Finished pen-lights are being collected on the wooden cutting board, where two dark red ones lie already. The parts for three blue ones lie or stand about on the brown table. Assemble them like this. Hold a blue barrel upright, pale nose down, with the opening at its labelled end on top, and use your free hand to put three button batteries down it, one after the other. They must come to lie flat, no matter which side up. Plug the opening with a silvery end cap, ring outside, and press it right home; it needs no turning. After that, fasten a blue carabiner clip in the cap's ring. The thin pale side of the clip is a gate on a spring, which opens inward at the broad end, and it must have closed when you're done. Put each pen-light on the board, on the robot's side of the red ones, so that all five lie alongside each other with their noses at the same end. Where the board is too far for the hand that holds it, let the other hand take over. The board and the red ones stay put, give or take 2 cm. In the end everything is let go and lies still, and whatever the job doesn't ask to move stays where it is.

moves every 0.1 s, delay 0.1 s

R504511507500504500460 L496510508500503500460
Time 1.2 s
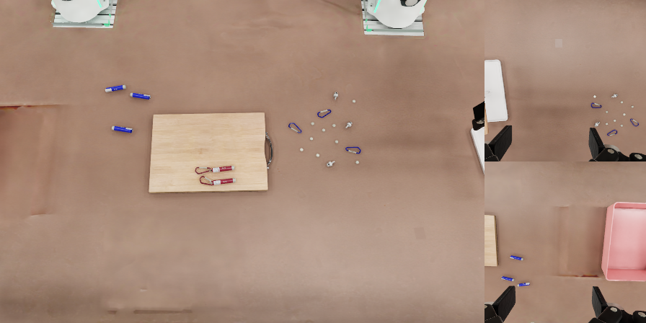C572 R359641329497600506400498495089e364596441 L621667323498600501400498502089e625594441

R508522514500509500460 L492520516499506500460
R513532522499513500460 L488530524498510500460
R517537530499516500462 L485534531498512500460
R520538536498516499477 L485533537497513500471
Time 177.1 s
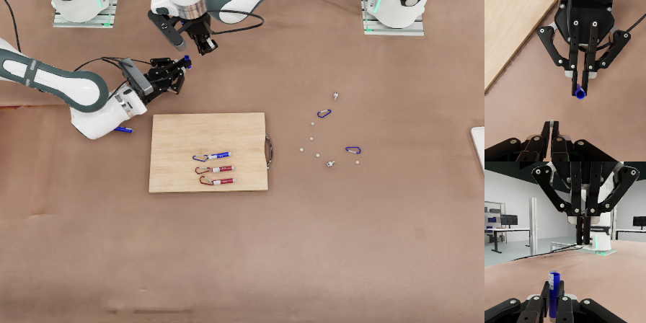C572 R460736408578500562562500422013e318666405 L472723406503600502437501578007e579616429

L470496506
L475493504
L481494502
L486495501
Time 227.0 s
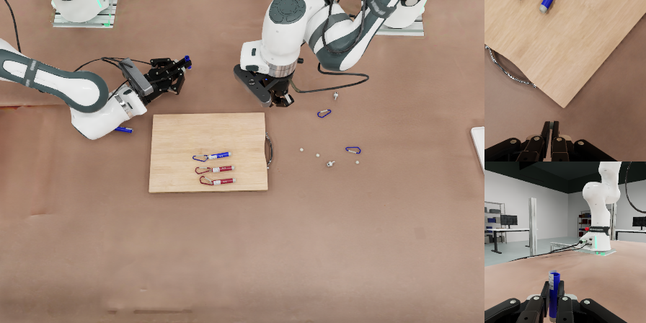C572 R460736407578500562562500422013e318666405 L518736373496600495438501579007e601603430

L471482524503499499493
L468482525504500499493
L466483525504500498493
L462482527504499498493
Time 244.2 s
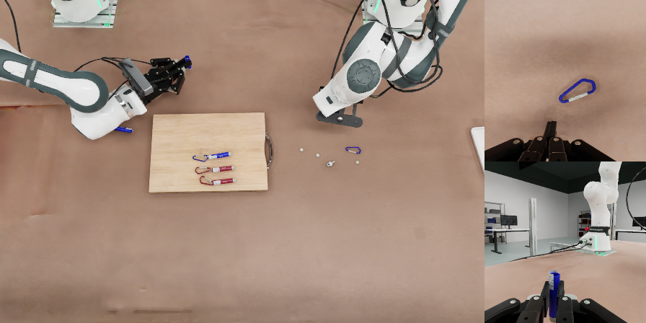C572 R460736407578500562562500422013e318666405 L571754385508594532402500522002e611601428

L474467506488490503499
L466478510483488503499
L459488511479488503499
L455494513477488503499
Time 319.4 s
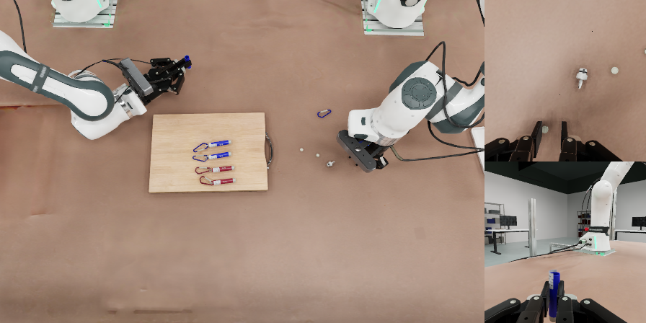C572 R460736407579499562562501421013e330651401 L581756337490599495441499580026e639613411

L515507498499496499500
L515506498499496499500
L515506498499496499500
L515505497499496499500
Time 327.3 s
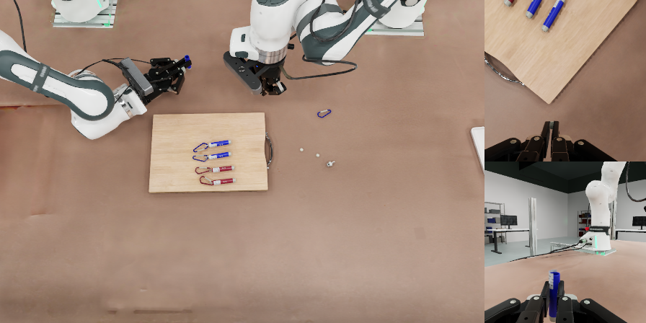C572 R460736407578500562562501422013e330651401 L513730378498600496438502578007e608605423

L459486522504500498493
L466488517504500499493
L465487518504500499493
L464487518503500498493
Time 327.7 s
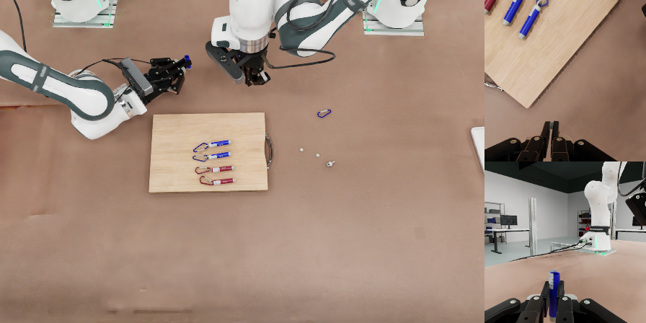C572 R460736407578500562562501422013e330651401 L503728384499600498438501578007e603607422

L460485520503500498493
L466486516502500498493
L464486516
L463486516502500498493
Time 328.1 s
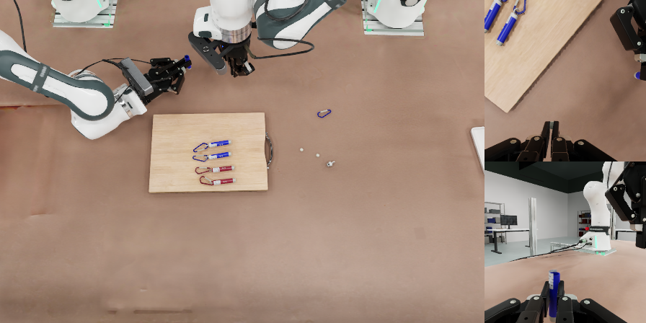C572 R460736407578500562562501422013e330651401 L493726390500600499438500578007e598610421

L459485518503500498493
L467486515503500498493
L464488516502500498493
L462490517
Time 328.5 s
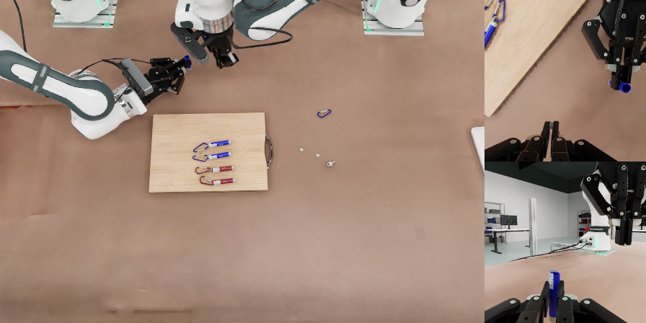C572 R460736407578500562562501422013e330651401 L484724396501600500437500578007e591614421

L458491520502500498493
L465491516503501498493
L466494516503501498493
L468495513503500498493e473521503
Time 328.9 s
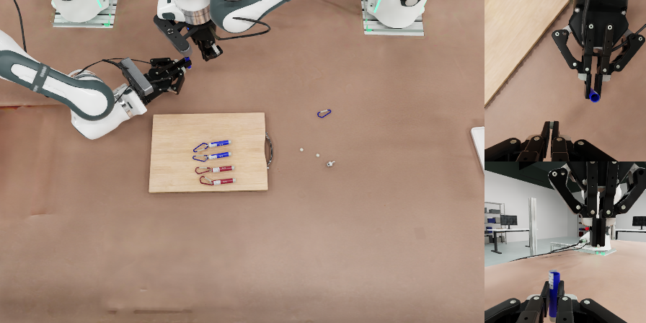C572 R460736407578500562562501422013e330651401 L474724402502600500438501578007e584619421

L469496512
L471495512
L475493512
L481491509
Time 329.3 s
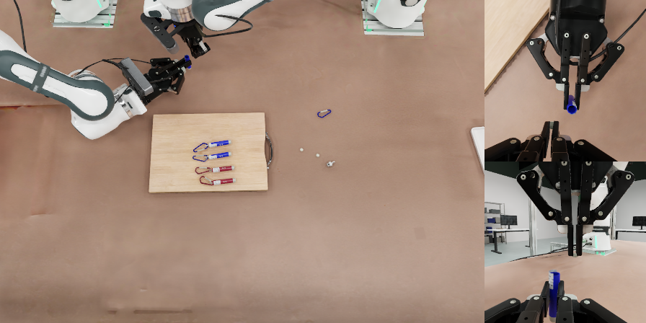C572 R460736407578500562562501422013e330651401 L466726406503600501437501578007e577624422

L487493504
L492495501
L494497500
L495497500
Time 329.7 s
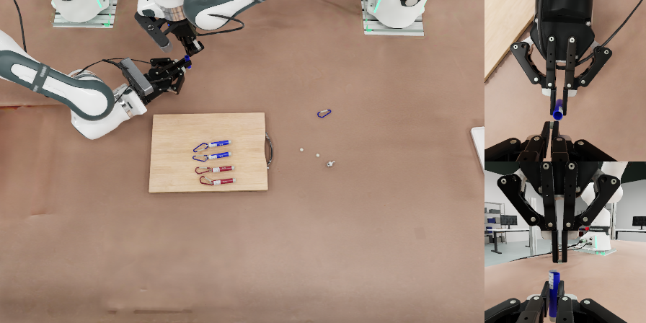C572 R460736407578500562562501422013e330651401 L463728408503600501437501578007e574627422

L495495501
L494494501
L494494501
L494492501
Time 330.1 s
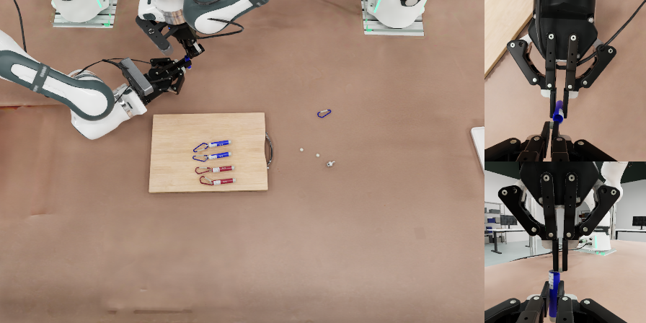C572 R460736407578500562562501422013e330651401 L463731408504600502437501578007e573628422

L494491501
L494490500
L494490500
L494490500
L494490501
L495491501
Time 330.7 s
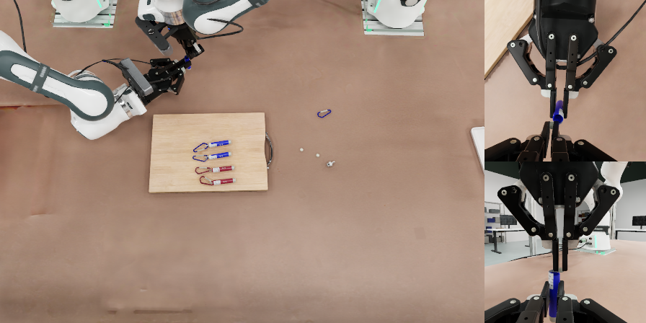C572 R460737407578500562562501422013e330651401 L462730407504600501437501578007e573629422

L497494503
L501498504
L502500503
L503501502
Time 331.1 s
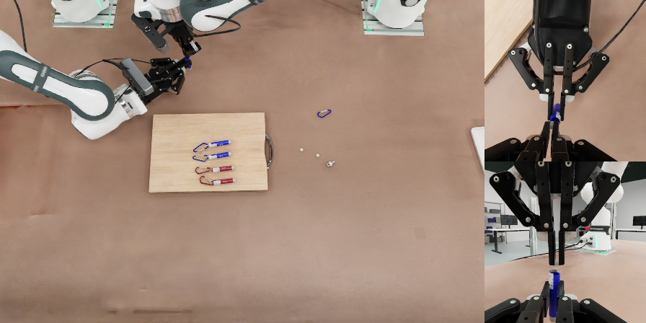C572 R460737408578500562562501422013e330651400 L461728407503600502437501578007e572629422

L502501501
hold
hold
hold
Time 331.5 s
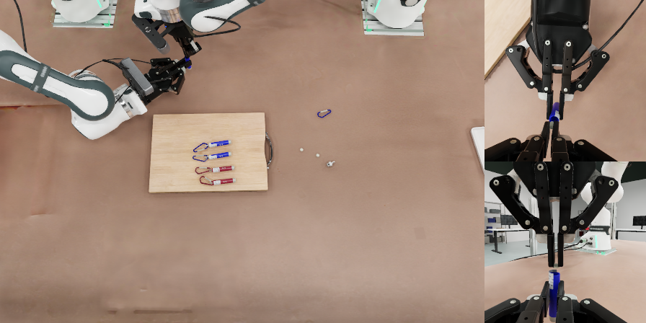C572 R460737408578500562562501422013e330651400 L461729408504600502437501578007e572629422

hold
hold
hold
hold
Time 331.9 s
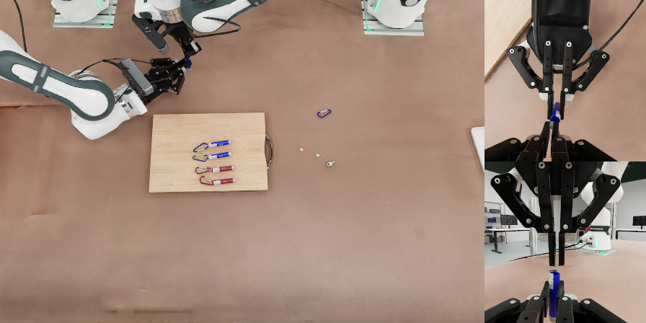C572 R460737407578500562562501422013e330651400 L461728407503600502437500578007e572629422

L501500502
L501500502
L501500502
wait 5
L501503500
L501505500
L501506499
L500507499
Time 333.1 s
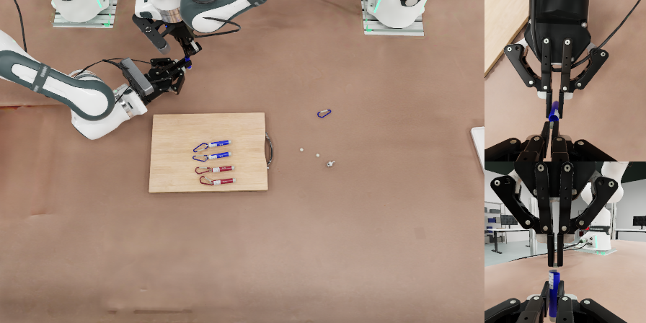C572 R460736407578500562562501422013e330651400 L461729408504600503438500578007e572629422

L500507498
L499507497
L499506497
L498505496
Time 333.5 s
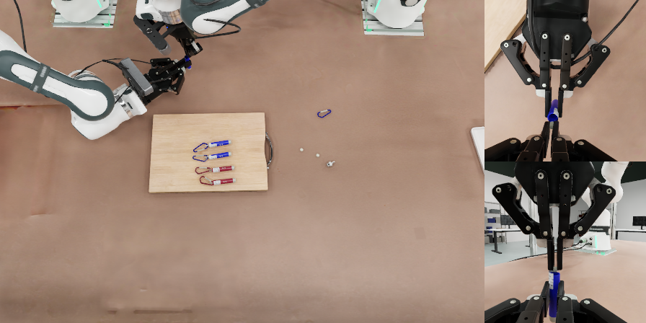C572 R460736407578500562562501422013e330651401 L462730409504600504438500578007e572630422

L496505495
L495505495
L494505494
L492505494
L492505494
L492505494
L492505494
L492505494
L493505494
L494505495
L496504497
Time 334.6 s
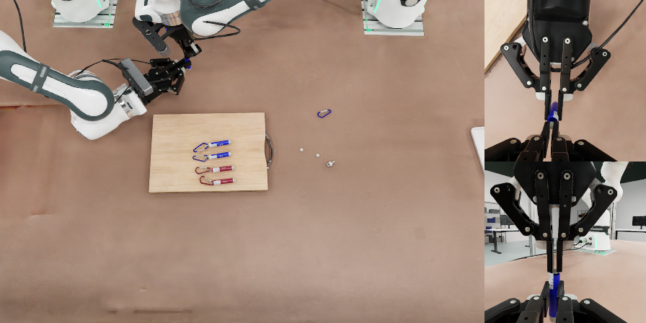C572 R460736407578500562562501422013e330651401 L461730408504600504437499578007e572631422

L498503499
L500503499
L500502499
L500502499
L501501500
L502500501
L502500501499501500514
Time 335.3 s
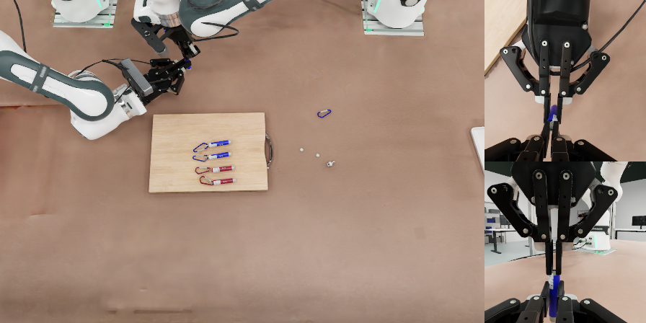C572 R460737407579500562562501421013e330651401 L460731407503600504437499578007e571631422

L502500501499501500513
L502499501499501500513
L503499501
R499503500 L502484499
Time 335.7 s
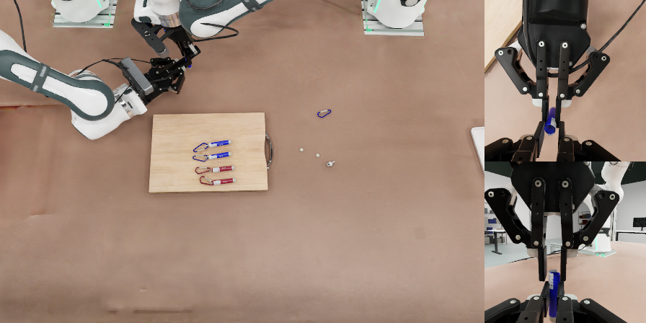C572 R461735407578499562562500422013e330651401 L460732408504600504437499578020e571632422

R498504500 L502469499
R498504500 L504463497
R498504500 L507458497
R498504499 L518465490
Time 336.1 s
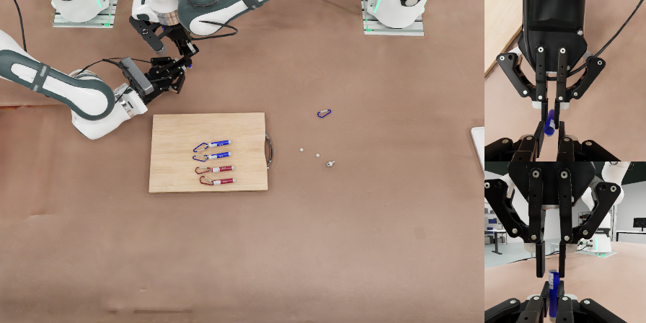C572 R461735408578499563563500422013e330651401 L459730407502600504438499578020e571631422

R498504499 L528473483
R499503499 L539485476
R499502499 L547494473501499499500
R500501500 L552498473
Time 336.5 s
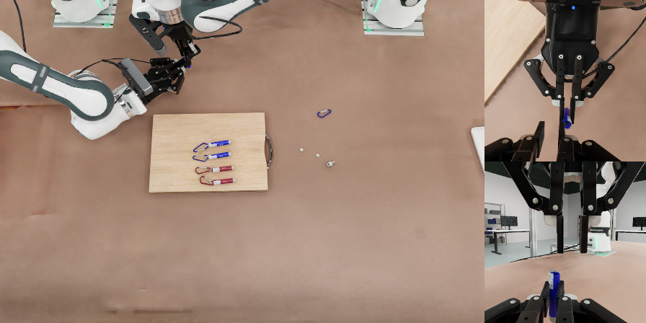C572 R460736407578499562562501422013e330651401 L462724400502600501438500578020e574628421

L541497485
L542497488500500500500
L543497490
L547498488499500501500
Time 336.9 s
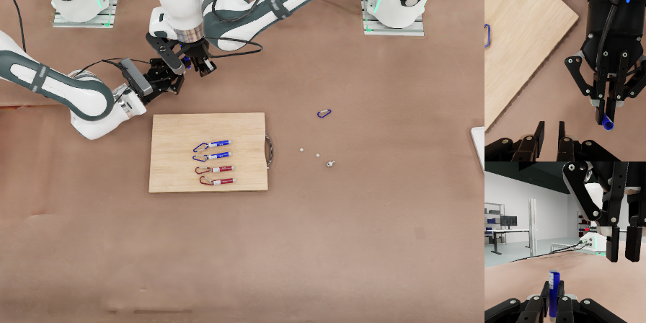C572 R460736407578499562562501422013e330651401 L472726391502600501438500578020e581625417

L541496492
L544497490
L546498489500500501500
L550500487
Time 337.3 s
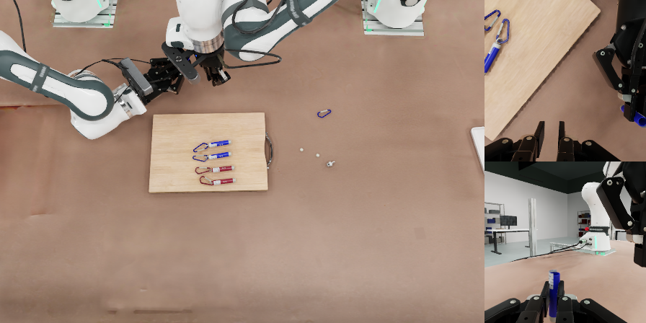C572 R460736407579500562562501421013e330651401 L480729385500600500438500579020e588621416

L542498492e527473511
L544498491500499501500e526473513
L545499490
L550501486498498500500
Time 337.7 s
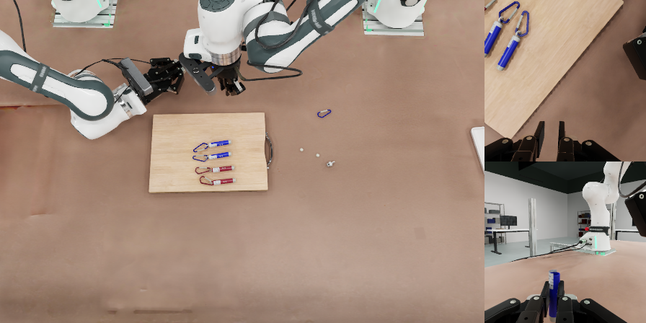C572 R460736407579500562562501421013e330651401 L489732379498600500439498579020e594618415

L543498490
L545499488498498500500
L546500486
L550502483498499500500
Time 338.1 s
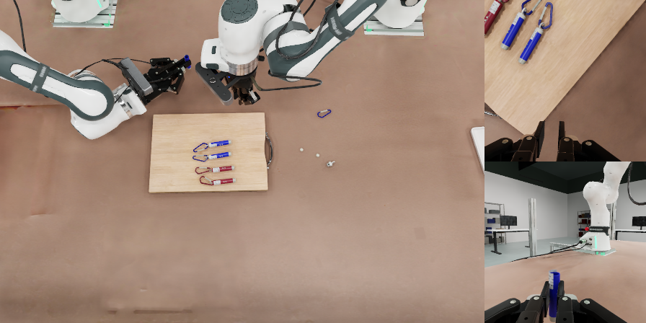C572 R460736407579500562562501421013e330651401 L498735374497600499439499579020e599615414

L543499488
L544500487499498500500
L545500487498498500500
L549502484
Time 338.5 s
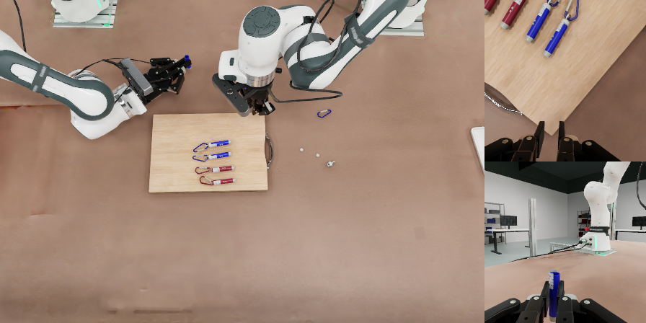C572 R460736407578500562562501422013e330651401 L507737367496600498439499579020e604613414

L542500489
L544500487498499500500
L544501486
L549502483498499500500
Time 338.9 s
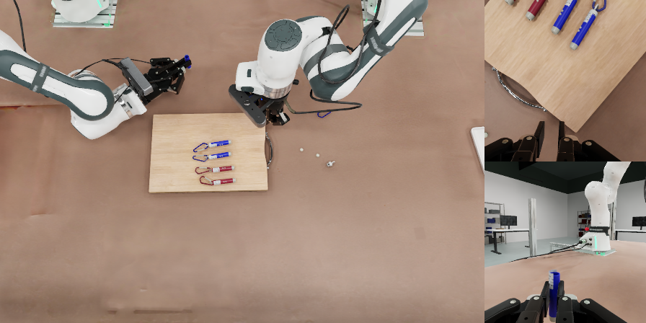C572 R460736407578500562562501422013e330651401 L517740361494600498438498579020e608612413

L542500488
L543501487498499500500
L544501486497499500500
L548502483497499500500
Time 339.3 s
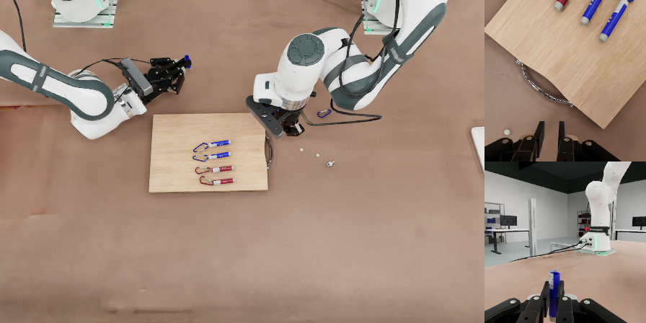C572 R460736407578500562562501422013e330651401 L526743355492600497439497579020e612612412

L541500488497499499500
L542502488497499499500
L541504488497499499500
L534503492497499499500
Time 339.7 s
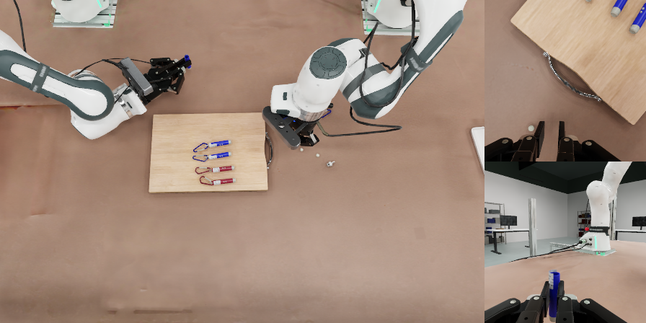C572 R460736407578500562562501422013e330651401 L535746349490599496438497579020e616612411

L529509495
L523513499
L517511502
L511514504
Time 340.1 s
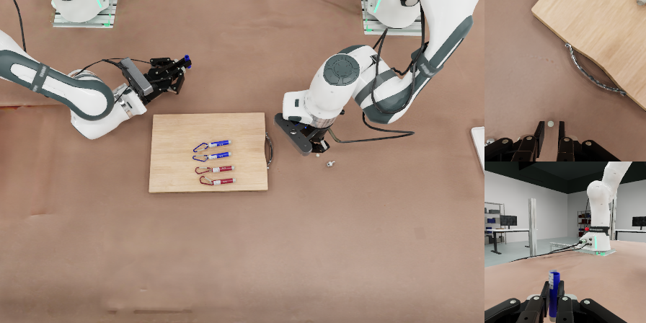C572 R460736407578500562562501422013e330651401 L542749345491599494438499579020e618613410

L507515505
L505513505
L504511505
L504510504
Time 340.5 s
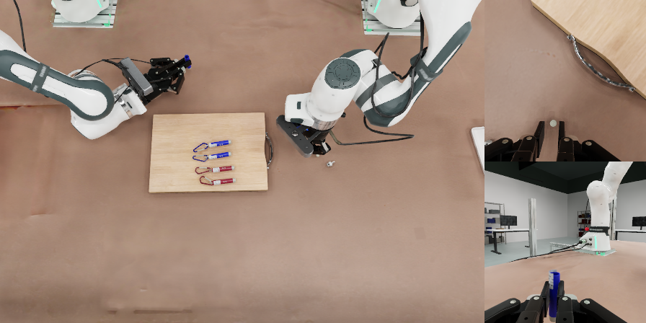C572 R460736407578500562562501422013e330651401 L543753345491599494439499579020e618614409

L504508503
L504507502500497499500
L504506502500497499500
L503505501499497499500
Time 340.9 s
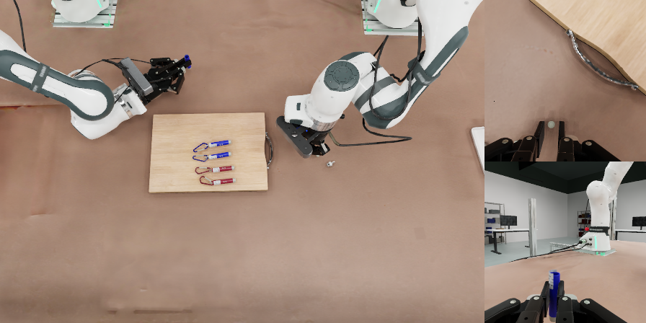C572 R460736407578500562562501422013e330651401 L543756346491599494440499580020e617615408

L503504500499496499500
L503504500499496499500
L503503500500496500500
L502503500500496500500
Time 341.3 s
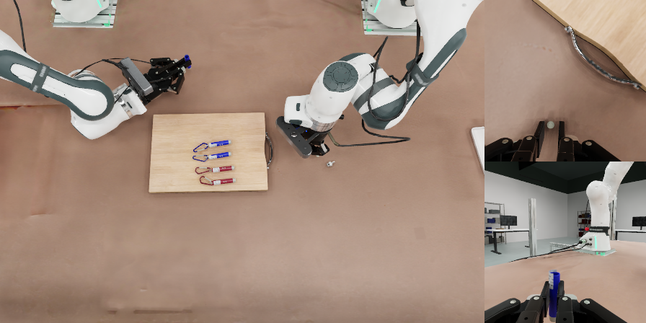C572 R460736407578500562562501422013e330651401 L543757347491599494440499580020e617616408

L502503499500496500500
L503503499499496500500
L503503499499496499500
L503504499499496499500
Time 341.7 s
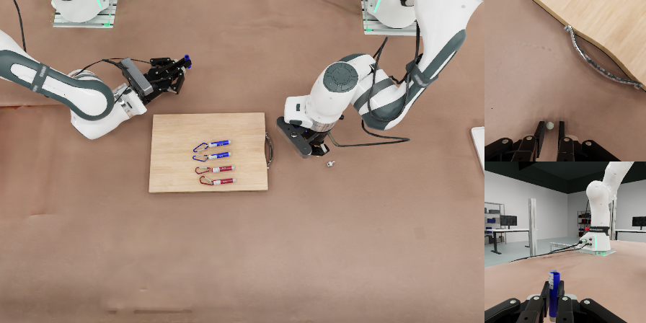C572 R460736407578500562562501422013e330651401 L543758346491599494440499580020e617616407

L503504500500496499500
L503503500500496499500
L503503501500496500500
L503503501500496500500
L503503501500496500500
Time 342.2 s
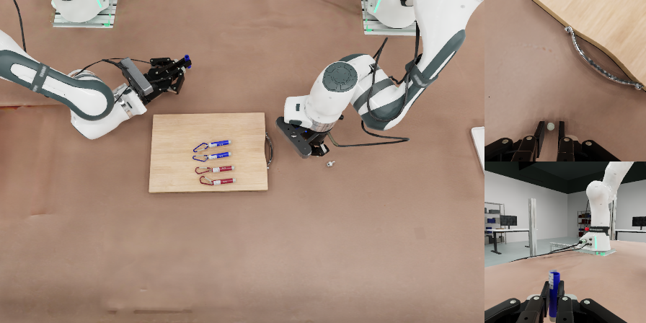C572 R460736407578500562562501422013e330651401 L543758346491599494440500580020e617616407

L503503501500497499500
L503503501
L503503501
L503503502
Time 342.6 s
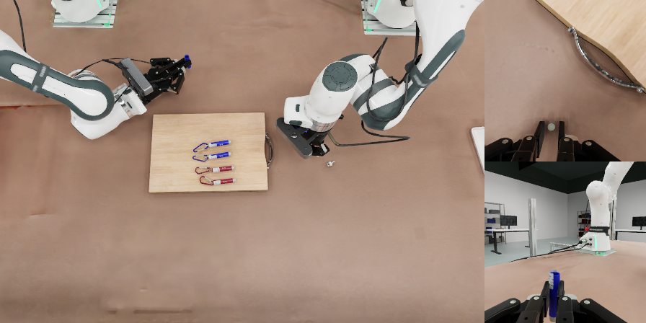C572 R460736407578500562562501422013e330651401 L543758346491599493438500579020e617616407

L503503502
L503503502501499499480
L503503502501499499480
L503504502501499499482
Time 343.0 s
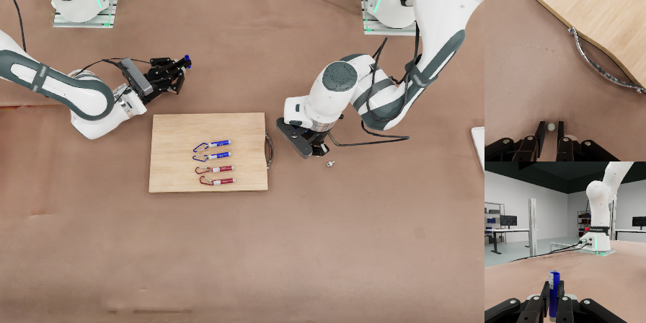C572 R460736407578500562562501422013e330651401 L543758346491599493438500579013e617616407

L504503501501500499493
L504503501501500499493
L504503501501500499493
L504503501
L504503501
L504503501
L504503501
L504490501
L504477501
L498461506
L492445510502500498493
L482444519502500497493
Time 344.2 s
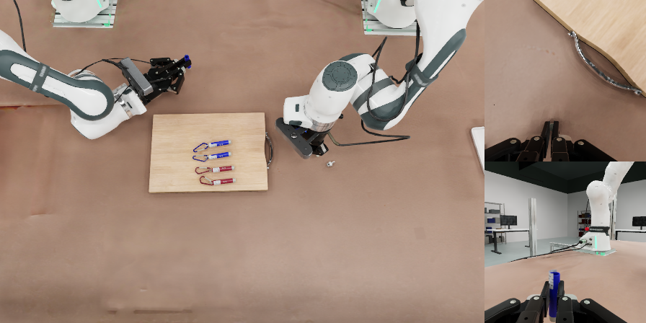C572 R460736407578500562562501422013e330651401 L542755346491599494437499578007e617615408

L476450526501502496493
L471460532501502497493
L479472527501501497493
L479477528502500497493
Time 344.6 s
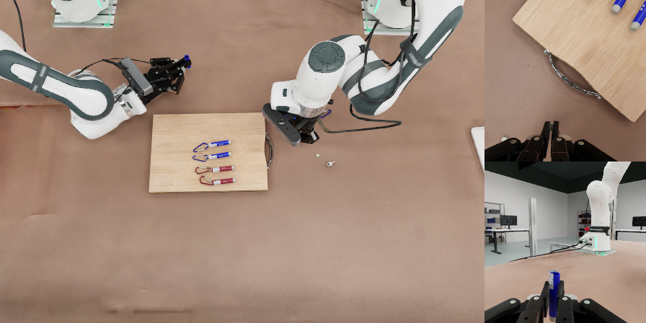C572 R460736407578500562562501422013e330651401 L533745351492600494438500579007e615611413

L477477528502499497493
L472475530502498497493
L478476524502499498493
L476475526502499497493
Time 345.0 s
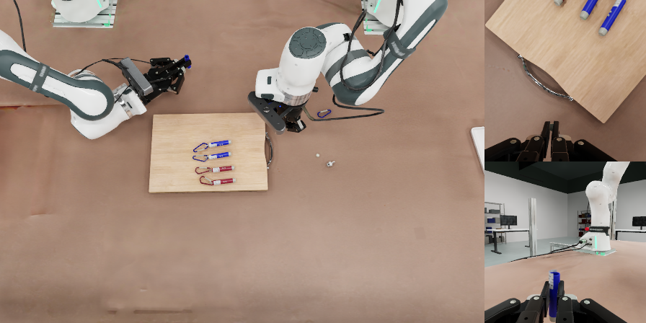C572 R460736407578500562562501422013e330651401 L525742358493600495438500579007e612610415

L475474526502499497493
L471473529502499497493
L477475524502499498493
L475475526502499498493
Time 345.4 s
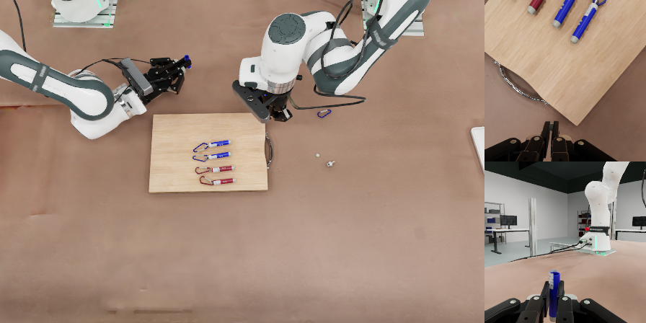C572 R460736407578500562562501422013e330651401 L516739364495600496439500579007e608610416

L474475527502499498493
L470475531503499497493
L476478526503499498493
L473478527503499498493
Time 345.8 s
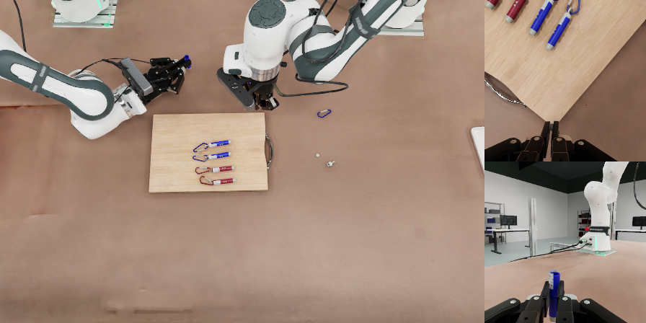C572 R460736407578500562562501422013e330651401 L509736370496600496438501579007e604610417

L471478528503499498493
L467478531504499498493
L472481526504499499493
L469482528505499499493
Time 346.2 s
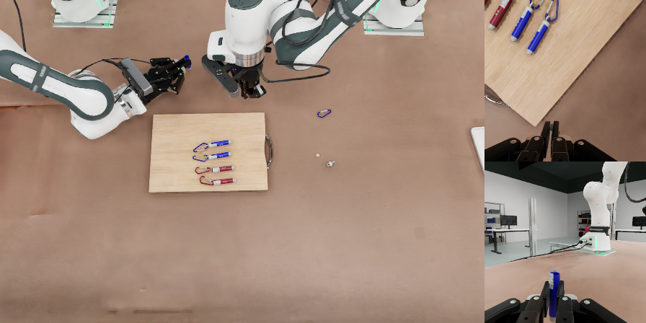C572 R460736407578500562562501422013e330651401 L500731377498600495438503579007e599610420

L468483529505499499493
L463482532506499499493
L470484527506499499493
L468483529506499499493e482507503
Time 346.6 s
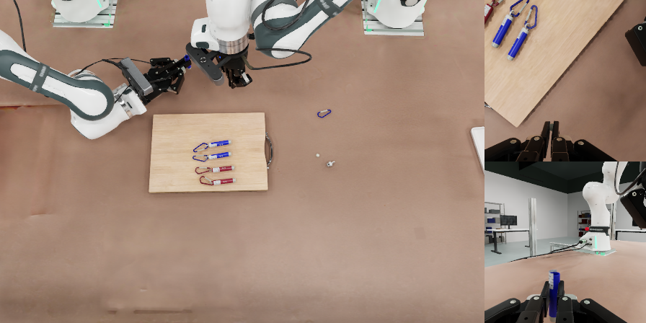C572 R460736407578500562562501422013e330651401 L492728383500600496438503579007e595612421

L467483530506499499493e481509504
L463481532505499499493
L471484526504499499493
L469486527505500499493
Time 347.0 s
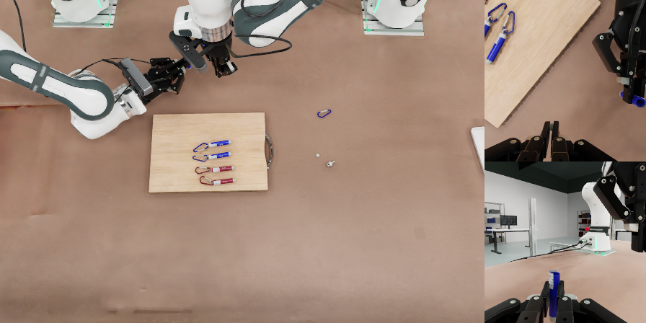C572 R460736407578500562562501422013e330651401 L482725390500600497438502578007e589614421

L467489527505500498493
L463490530505499498493
L470492524505499498493
L470495524504499499493
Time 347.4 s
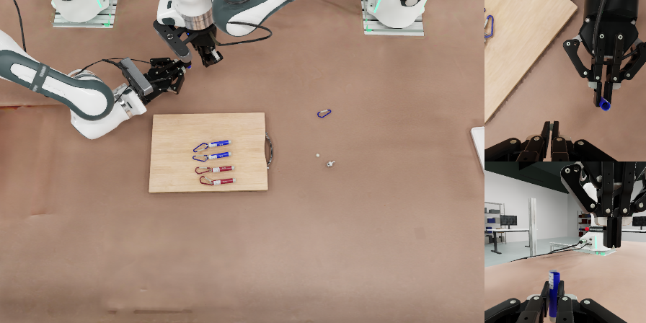C572 R460736407578500562562501422013e330651401 L474723397501600499438502578007e583618422

L472497521504500499493
L474497519503500499493
L476497517503500498493
L478496515
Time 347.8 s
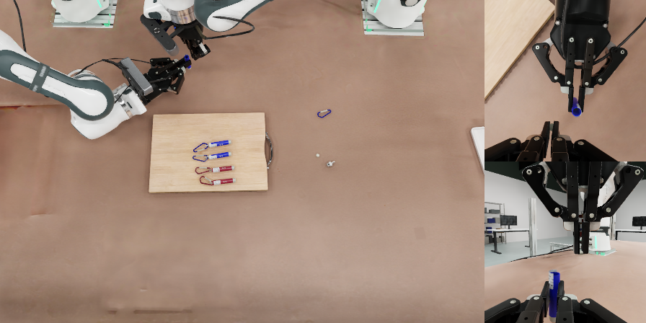C572 R460736407578500562562501422013e330651401 L466725404502600501438501578007e577623423

L483494510
L488495506
L493496503
L496498502
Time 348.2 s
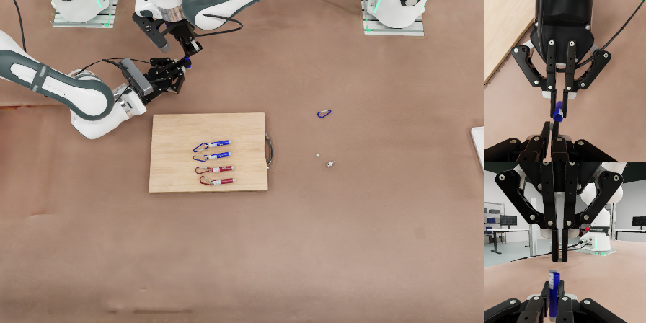C572 R460736407578500562562501422013e330651401 L462727407503600502437500578007e573627424

L496498502
L496496502
L495496502
L495496502
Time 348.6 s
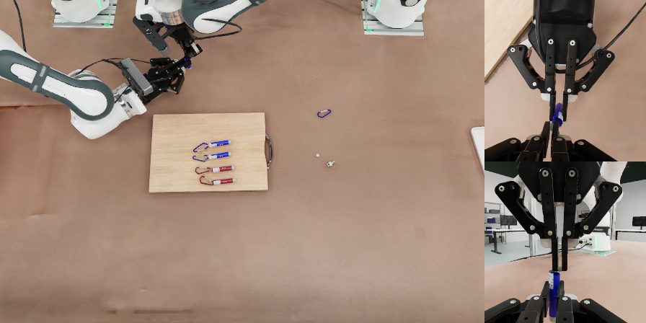C572 R460736407578500562562501422013e330651401 L462730407504600502437501578007e572629424

L496494502
L496493502
L496492502
L496492502
L496492502
L496492502
L496492502
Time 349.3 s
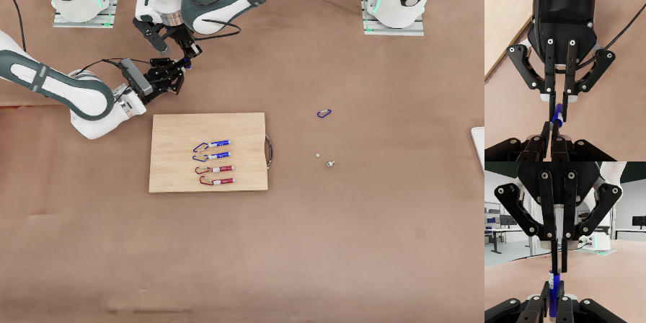C572 R460736407579500562562501421013e330651401 L461730407504600502437501578007e571629424

L497493502
L499495503
L501497503
L502498503
